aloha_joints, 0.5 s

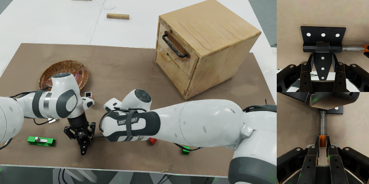R joints 30 19 24 -125 44 157 -86, 332 168 21, -9 50 -86, 98 18 0, 14. L joints -17 -11 2 -151 -14 117 -16, 293 263 23, -41 -11 -91, 20 -98 3, 44. Camera -2 -3 862, 57 3 -82, 5 -100 0
[-0.297, -0.194, 0.027, -2.638, -0.243, 2.043, -0.281, 0.50, 0.529, 0.328, 0.427, -2.174, 0.769, 2.743, -1.493, 0.16]

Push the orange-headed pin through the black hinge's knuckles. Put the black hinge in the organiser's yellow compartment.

[-0.297, -0.194, 0.027, -2.638, -0.243, 2.043, -0.280, 0.38, 0.583, 0.407, 0.420, -2.078, 0.715, 2.765, -1.415, 0.03]
